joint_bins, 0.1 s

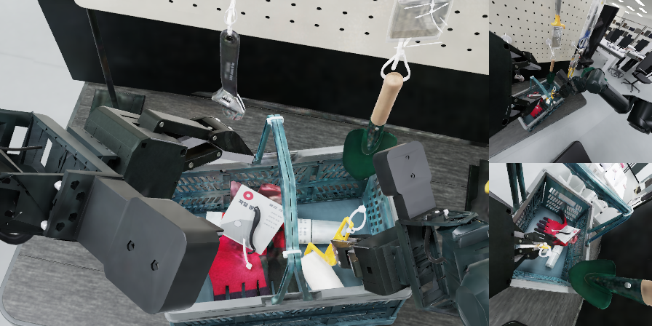R joints -29 -16 31 -88 -29 69 15, 521 -39 125, 35 52 -78, 62 -75 -22, 6. L joints -50 61 -43 -145 4 44 -58, 405 85 441, 42 -57 -71, -73 25 -64, 60. Camera 155 17 911, 51 10 -86, 19 -98 0

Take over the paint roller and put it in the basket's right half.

128 128 129 128 128 128 129 72 128 128 128 128 128 128 128 144
